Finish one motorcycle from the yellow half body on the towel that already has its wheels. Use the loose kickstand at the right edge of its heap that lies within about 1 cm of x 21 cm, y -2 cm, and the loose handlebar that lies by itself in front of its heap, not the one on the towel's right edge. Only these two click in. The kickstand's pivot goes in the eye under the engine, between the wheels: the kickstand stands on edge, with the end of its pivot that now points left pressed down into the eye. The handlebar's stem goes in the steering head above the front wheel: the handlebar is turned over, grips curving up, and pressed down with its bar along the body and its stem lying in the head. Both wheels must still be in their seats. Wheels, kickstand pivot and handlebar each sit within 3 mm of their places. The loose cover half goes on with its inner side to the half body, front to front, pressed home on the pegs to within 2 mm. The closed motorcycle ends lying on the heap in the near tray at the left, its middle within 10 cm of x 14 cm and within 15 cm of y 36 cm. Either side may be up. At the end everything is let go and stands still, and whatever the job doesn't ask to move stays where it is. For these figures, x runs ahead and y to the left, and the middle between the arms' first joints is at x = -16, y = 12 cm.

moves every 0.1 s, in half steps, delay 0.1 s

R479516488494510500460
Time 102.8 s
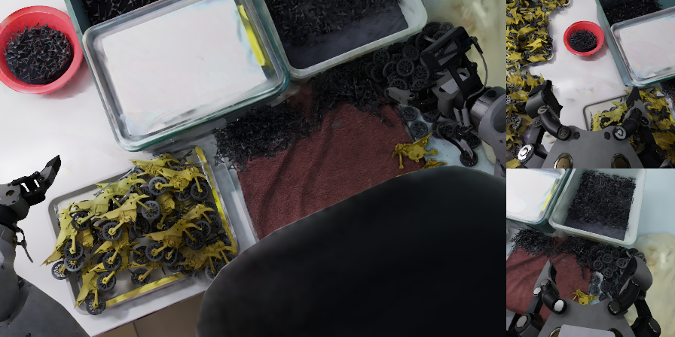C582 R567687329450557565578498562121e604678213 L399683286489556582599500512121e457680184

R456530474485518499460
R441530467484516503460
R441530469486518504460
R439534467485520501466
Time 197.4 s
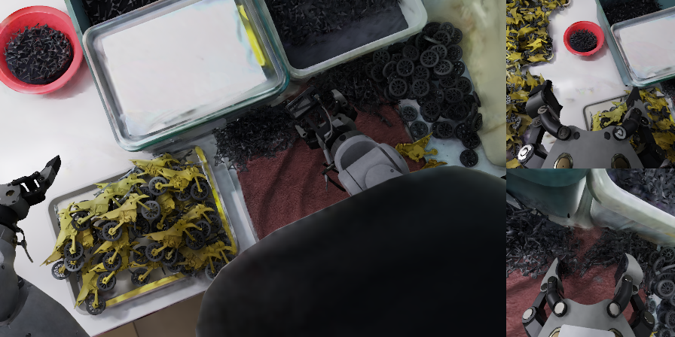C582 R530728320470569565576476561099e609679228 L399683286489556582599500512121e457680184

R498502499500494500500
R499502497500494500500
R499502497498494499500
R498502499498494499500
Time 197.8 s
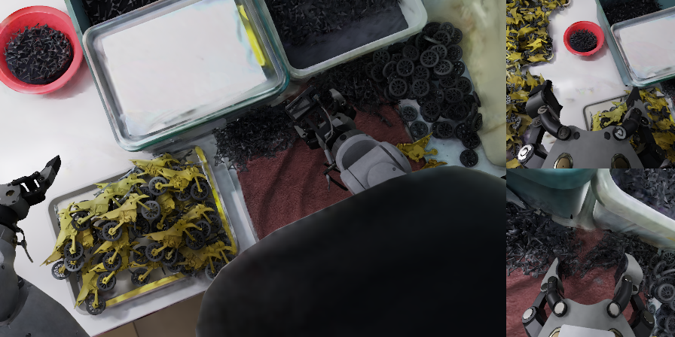C582 R529728320467569564574476563099e610679229 L399683286489556582599500512121e457680184

R498500499501494498500
R498500499501494498500
R498500499501494498500
R496502499500494500500
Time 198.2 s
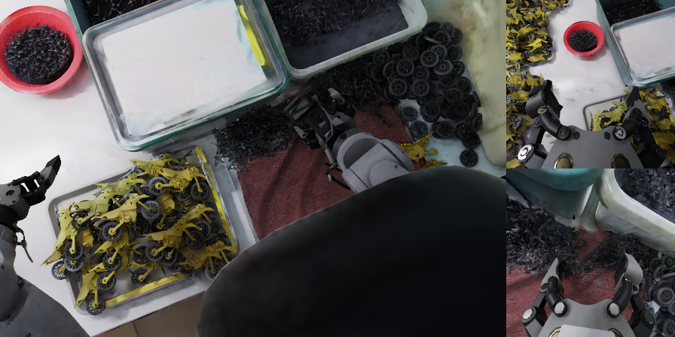C582 R528728320465569563571476566099e611678229 L399683286489556582599500512121e457680184

R496502499500494500500
hold
hold
hold
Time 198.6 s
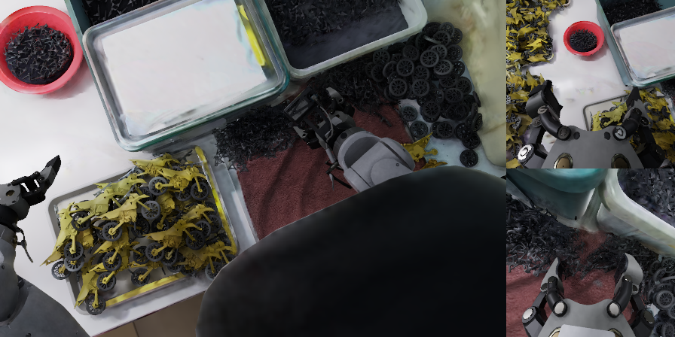C582 R528728320463569562570476568099e611678230 L399683286489556582599500512121e457680184

hold
R501496498
R501492498
R504476499
R506460500
R528442505502500501461
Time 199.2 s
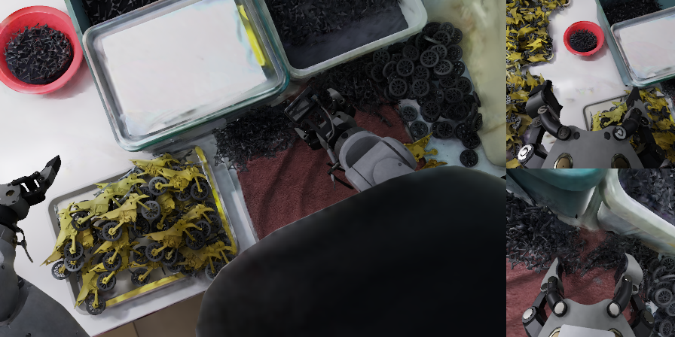C582 R529725319464570561569476568099e613677230 L399683286489556582599500512121e457680184

R551436507499500502461
R568452504489500501460
R574470500478500501460
R558478503483500501460
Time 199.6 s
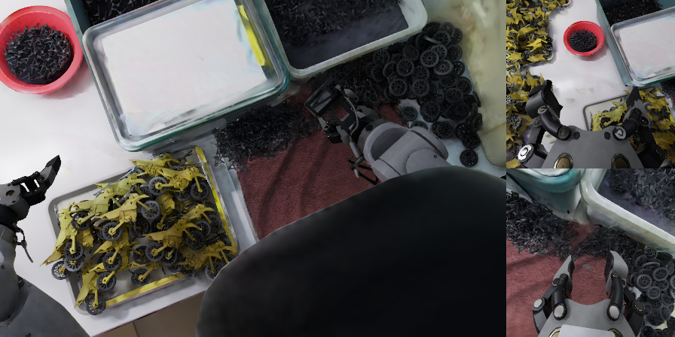C582 R540718318462576553569485571043e620673230 L399683286489556582599500512121e457680184

R560484503481500500475
R568492493472500501490
R552490503484502499500
R554494503484502499500
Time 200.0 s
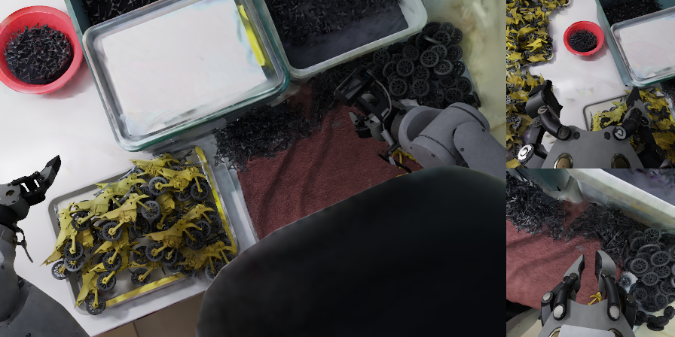C582 R551717317462584540569497572018e625669231 L399683286489556582599500512121e457680184

R561498493472500501500
R553496505484502499500
R551494505483502501500
R558496492472500501500
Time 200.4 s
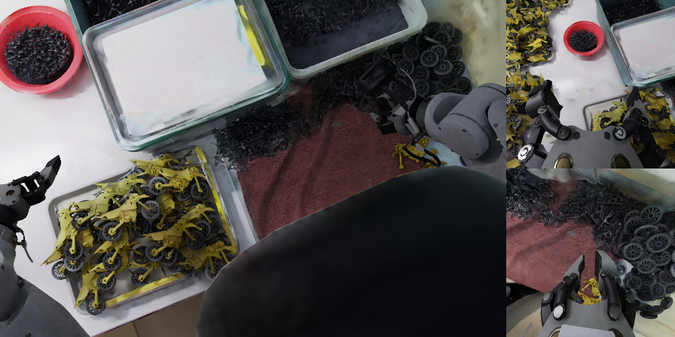C582 R560718314460588524569512572018e629665234 L399683286489556582599500512121e457680184

R553496505482502498500e537462529
R542496508487500500500e542454533
R543500498484498499500
R547502499484500497500
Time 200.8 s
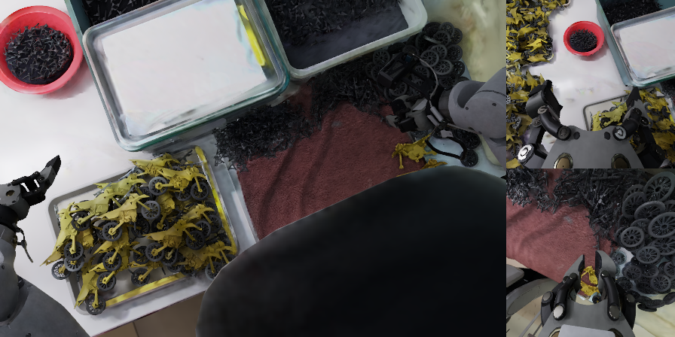C582 R570718313460591510569523569018e634659239 L399683286489556582599500512121e457680184

R535498503487500500500e528458529
R517504506494500500500e530456531
R511514504
R499514497497498497500
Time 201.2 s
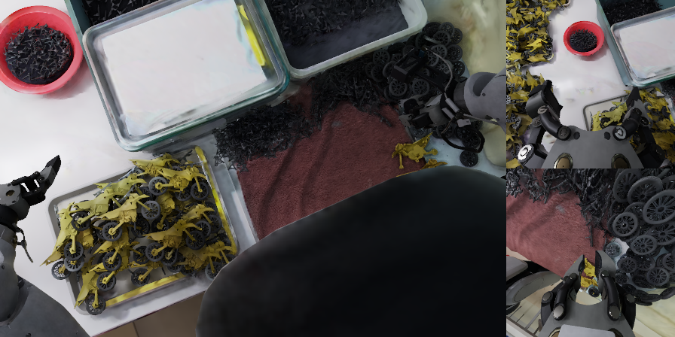C582 R574720313460591505569527567018e638654243 L399683286489556582599500512121e457680184

R497510501e509482518
R496508505e511478518
R501508503500498500500
R498510499
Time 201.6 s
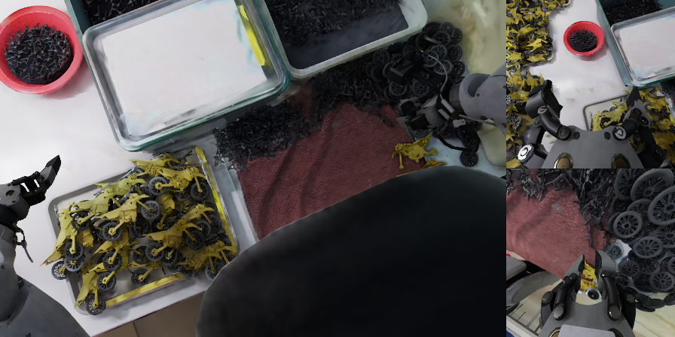C582 R573722313460592503569528567018e639652245 L399683286489556582599500512121e457680184

R497506503
R497500503e503490510
R497496503e506490508
hold
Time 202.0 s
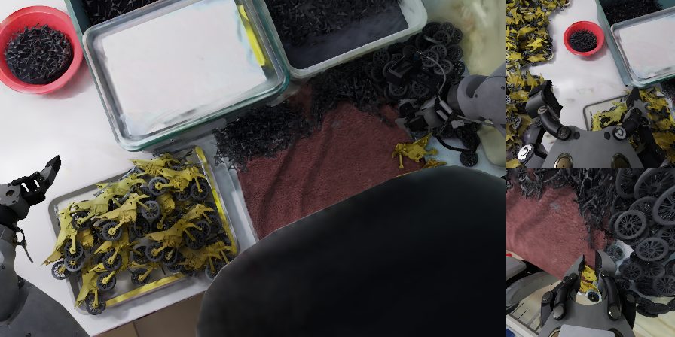C582 R573724313460591502569529567018e640651246 L399683286489556582599500512121e457680184

R497498501
R497496503
R497496503
R497496501
hold
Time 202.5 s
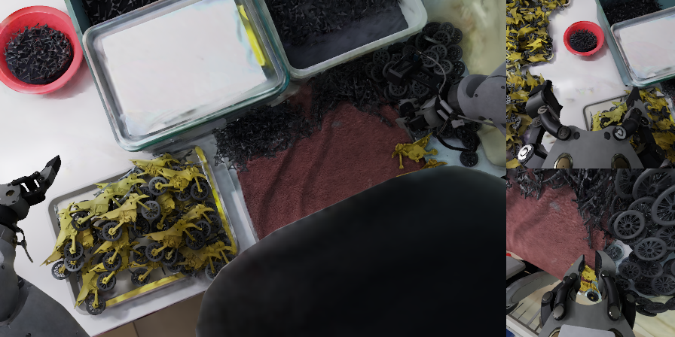C582 R573723313460592503569528567018e640650246 L399683286489556582599500512121e457680184

hold
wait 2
R493512502498502499500
R489522502
R489526502496502499500
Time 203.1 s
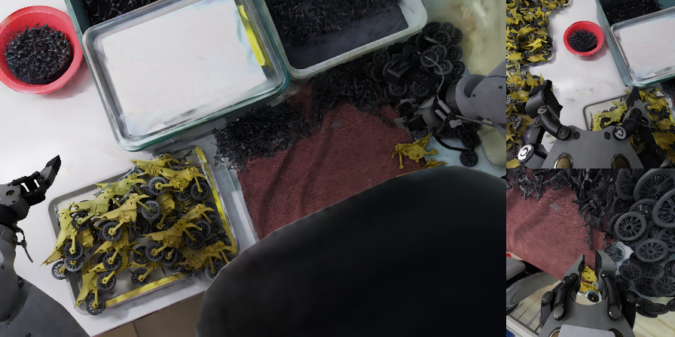C582 R572725313460592502569528567018e639651247 L399683286489556582599500512121e457680184

R491522501
R492518499
R494512500
R496512501
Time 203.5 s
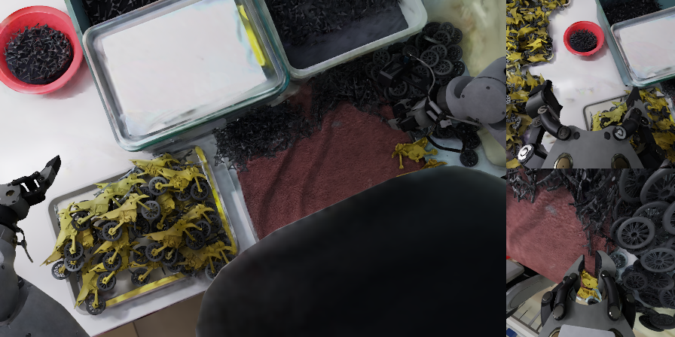C582 R571728313461592501570529566018e638653248 L399683286489556582599500512121e457680184

R496512501
R496510499
R496510499
R496512499e498500506
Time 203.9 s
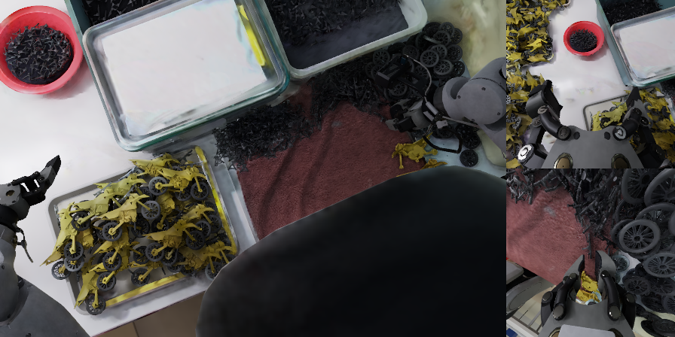C582 R570730314461592502570529566018e637654248 L399683286489556582599500512121e457680184

R496510499e501498504
R503504499499500497482
R502502501501502498482
R500502500500500500491
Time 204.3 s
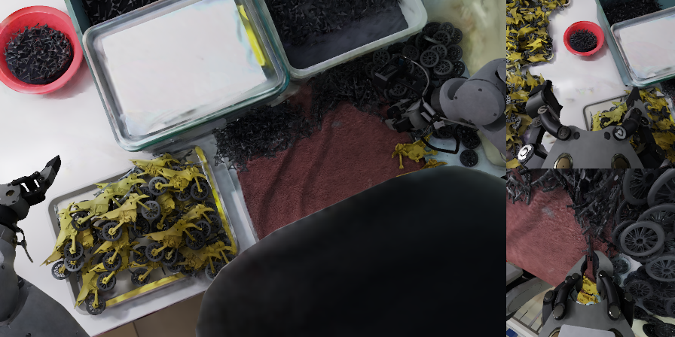C582 R570731314461592502570528565007e637654249 L399683286489556582599500512121e457680184

R501502498500500500494
R501502498500500500494
R501502498500500500494
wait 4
R498476499
R498452499501496498494
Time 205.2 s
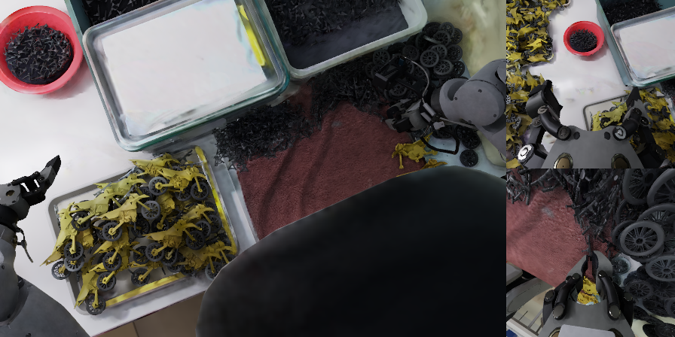C582 R570730313461592501570529565007e637653250 L399683286489556582599500512121e457680184

R485448501509482492494
R475462500515470488494
R465474497515464488494
R465480497517464489494
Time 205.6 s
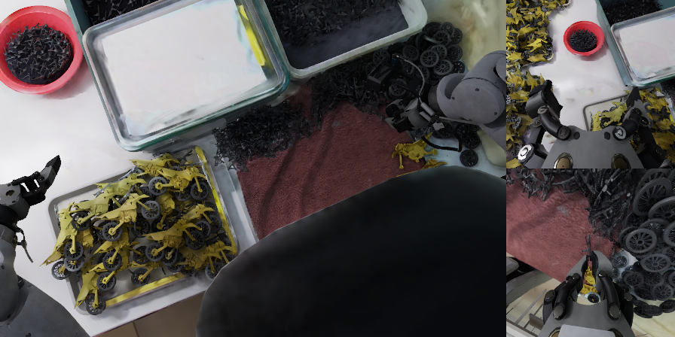C582 R566723312468595502559519578007e638651253 L399683286489556582599500512121e457680184

R465482497517466489494e495488534
R466482495515466488494e494488536
R466482499515464488494
R465484499517464489494
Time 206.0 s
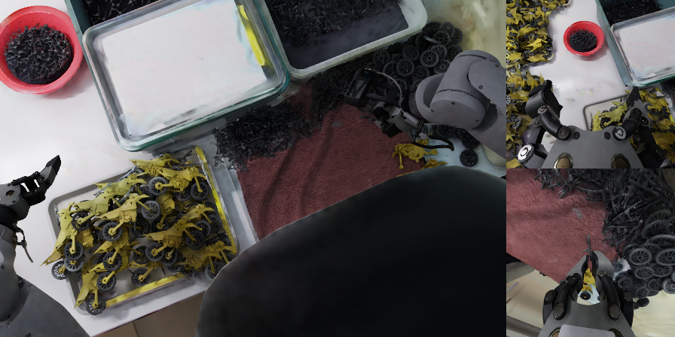C582 R560720311476597505540505592007e636650259 L399683286489556582599500512121e457680184

R463484498517464489494
R461484497515464488494e480504533
R460484499515466488494e479502537
R463484502515466486494
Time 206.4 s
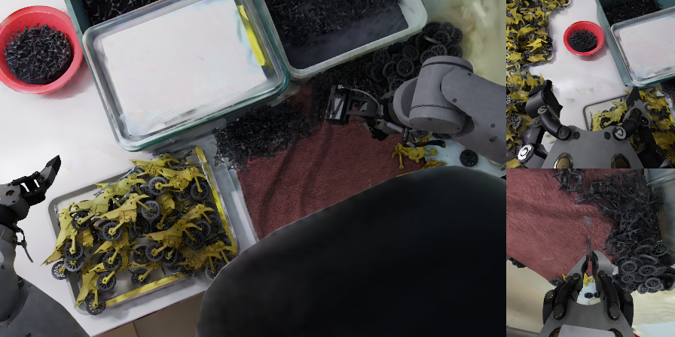C582 R554718311483598510516492598007e632653264 L399683286489556582599500512121e457680184

R461486502515466488494
R458486500515466488494
R460488501513466487494e469500540
R457488502513466487494e470494545
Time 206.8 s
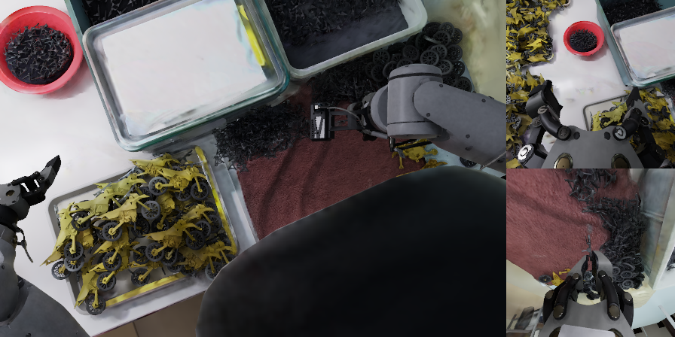C582 R547717310490598516491483598007e626655270 L399683286489556582599500512121e457680184

R465486509516466484494
R463488509514466484494
R460490505513466486494
R464490513516466484494
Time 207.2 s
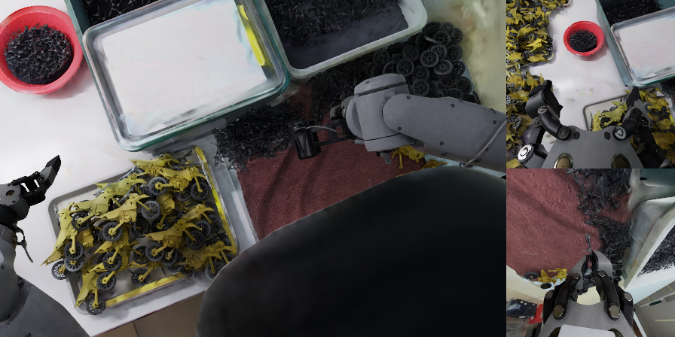C582 R541715312496597525465476591007e619653279 L399683286489556582599500512121e457680184

R464490513515466482494e461456565
R464490513515466482494e455452563
R461498516516468484494
R461508514513472486494
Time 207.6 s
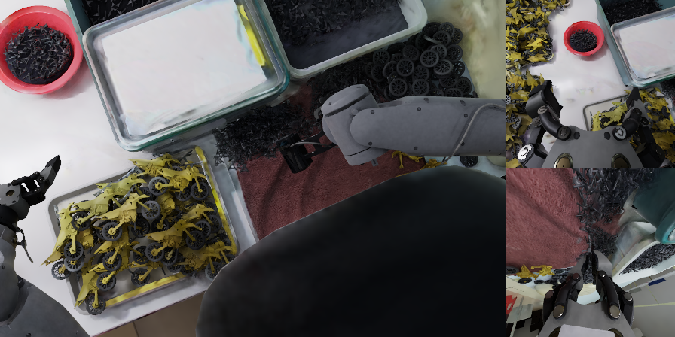C582 R534714314501594534442473577007e612647289 L399683286489556582599500512121e457680184

R473510504505484491494e466486526
R482512504503492497494
R487516506
R489520501
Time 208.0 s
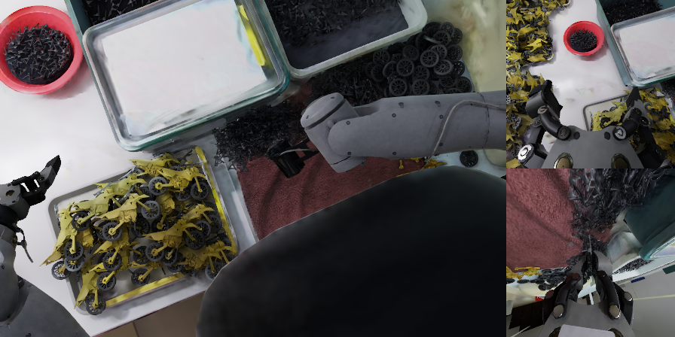C582 R530717315502593537435473571007e606646292 L399683286489556582599500512121e457680184

R492514499e485480518
R494512500e484472522
R496506507
R496508505
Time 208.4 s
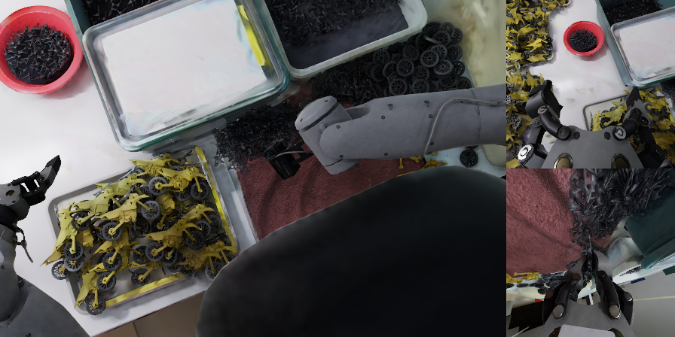C582 R528720314502593537435473571007e603644295 L399683286489556582599500512121e457680184

R495510503
R495512503e485482514
R494512500e484478516
R498502506
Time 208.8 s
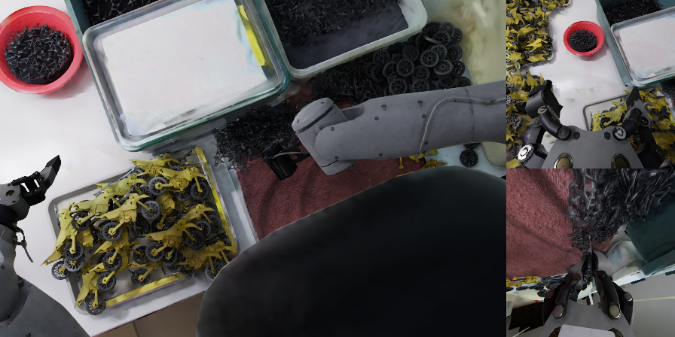C582 R527723314502593537435473571006e601643296 L399683286489556582599500512121e457680184

hold
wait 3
R499502502
R500506500501500498494
R500506500
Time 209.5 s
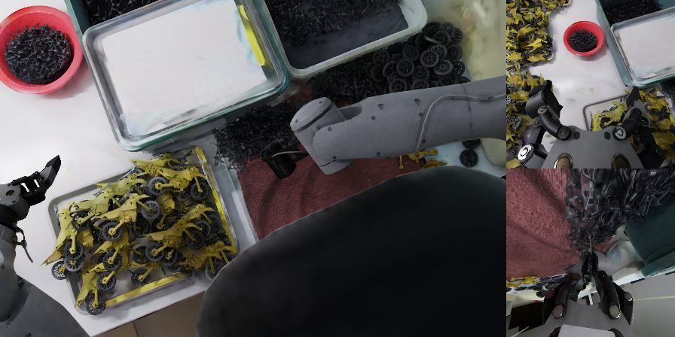C582 R527723315502593537435473571006e600641297 L399683286489556582599500512121e457680184

R498508499e483484511
R498506499e483478513
R499502504
hold
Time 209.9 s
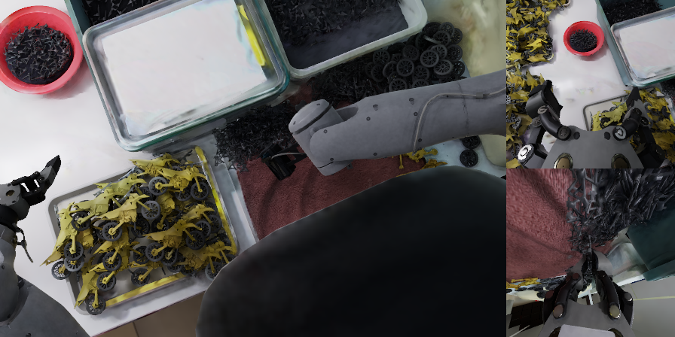C582 R527724315503593537435473571006e598639299 L399683286489556582599500512121e457680184

R498504499
R498504499e486484510
R498506499e483480511
hold
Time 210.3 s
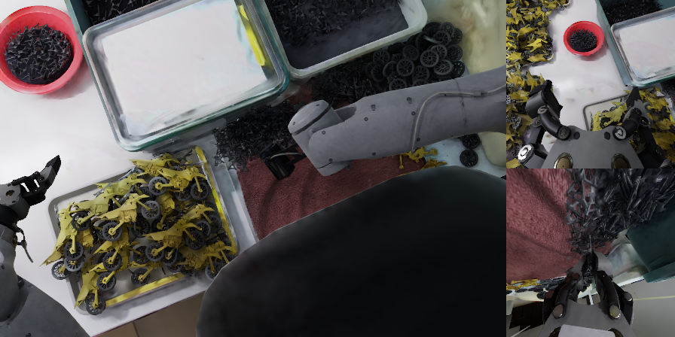C582 R526725315502593538435473571006e597637299 L399683286489556582599500512121e457680184

hold
hold
hold
R501502498499500497494
R503502497
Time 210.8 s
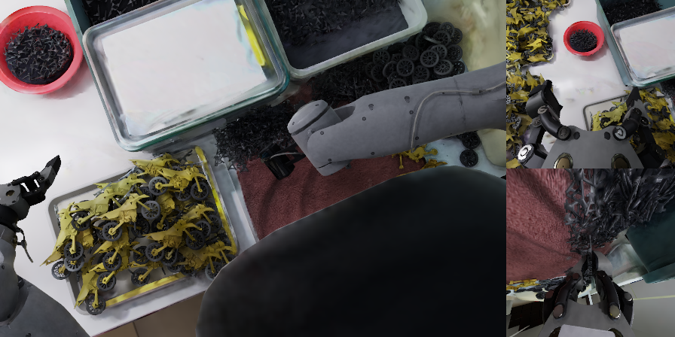C582 R526725315503593538435473571006e596636300 L399683286489556582599500512121e457680184

R503502497
R503502497e491484508
R504502495e490480509
R501500496
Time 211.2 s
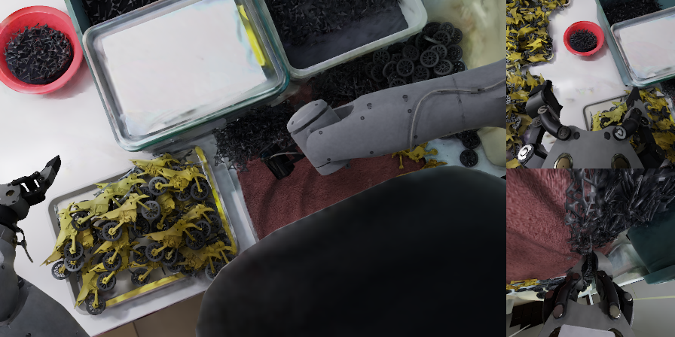C582 R527725315503593537435473571006e596635301 L399683286489556582599500512121e457680184

R500502494
R500502494
R500502494
R500502494e492488506
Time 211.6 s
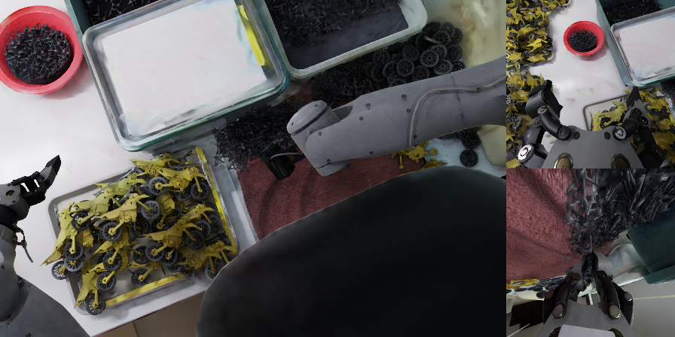C582 R527725315504593538435474571006e595634301 L399683286489556582599500512121e457680184

R500502494e492488506
R499500496
hold
hold
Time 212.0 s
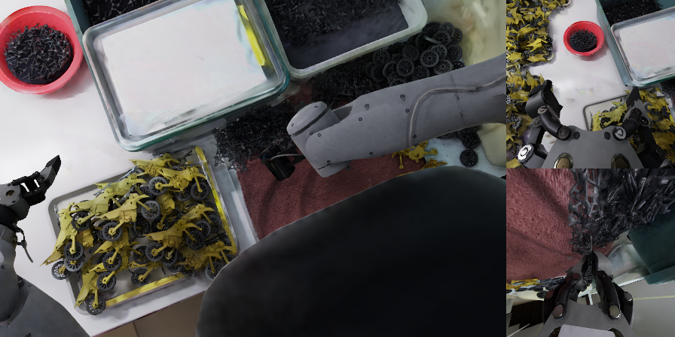C582 R527725314504593537435474571006e594633302 L399683286489556582599500512121e457680184

hold
hold
hold
hold
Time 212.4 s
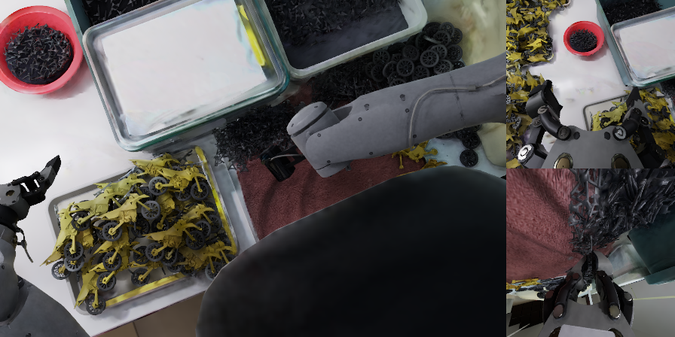C582 R527725314504593537435474571006e594632302 L399683286489556582599500512121e457680184

hold
R499498502
hold
R499496504
R498494506
R498494506e489480507
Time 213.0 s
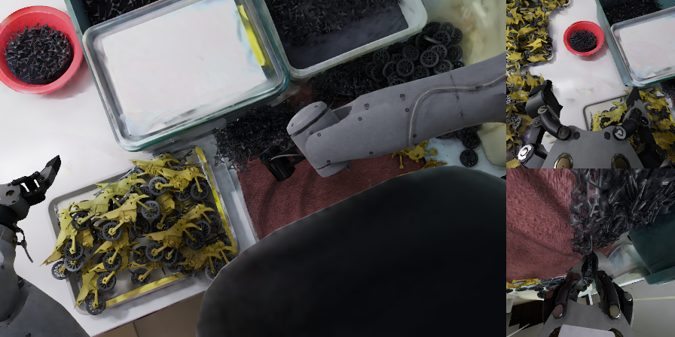C582 R527725314504593537435474571006e594632302 L399683286489556582599500512121e457680184

R496496507e487478508
R495496509
R495496509
R496496507
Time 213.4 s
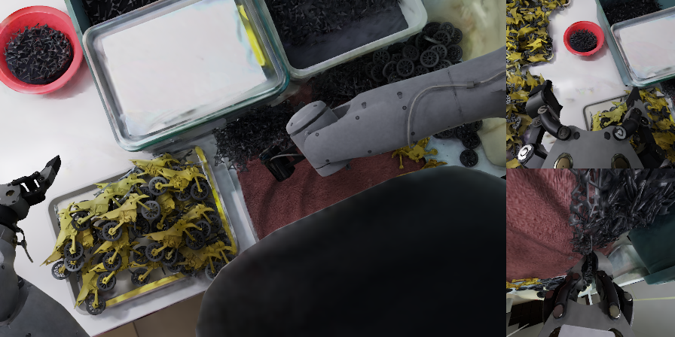C582 R526725314504593536434475571006e592629303 L399683286489556582599500512121e457680184

R497496509
R497496508
R497496508
R499496504
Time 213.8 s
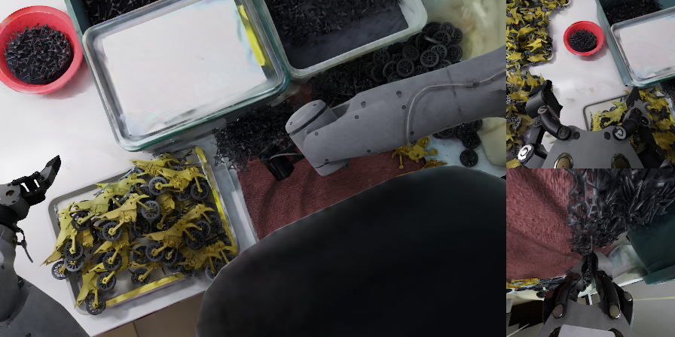C582 R526725314504593537435474571006e592629303 L399683286489556582599500512121e457680184

R499498504
hold
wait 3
R502500501497500503494
R502502501494502506494
